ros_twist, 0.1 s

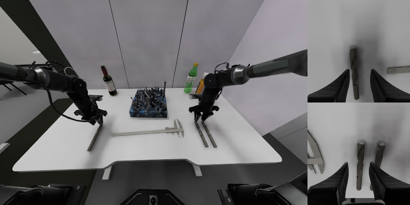R 301 -263 66, -13 0 -99, 6 -100 0, 33. L 279 286 70, -6 0 -100, -4 -100 0, 33. Camera 17 -11 456, 73 0 -68, 0 -100 0

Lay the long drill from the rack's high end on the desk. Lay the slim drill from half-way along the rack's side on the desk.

right_twist: {linear: {x: 0.056, y: 0.063, z: 0.086}, angular: {x: 0.11, y: -0.61, z: 0.19}}
right_gripper: {position: 0.036}
left_twist: {linear: {x: 0.010, y: -0.092, z: 0.074}, angular: {x: -0.09, y: -0.60, z: -0.34}}
left_gripper: {position: 0.036}
